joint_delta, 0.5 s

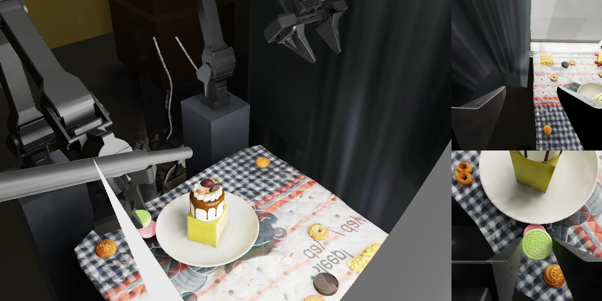R joints 6 88 49 -34 -17 -44, 299 -168 53, 24 32 -92, 80 -60 0, 36. L joints -1 71 73 -44 1 -1, 355 243 277, 74 -2 -67, -1 -100 2, 70. Camera 847 -410 637, -62 51 -60, 64 77 0

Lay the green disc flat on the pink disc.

R504513485530501507484 L500500500500500500501
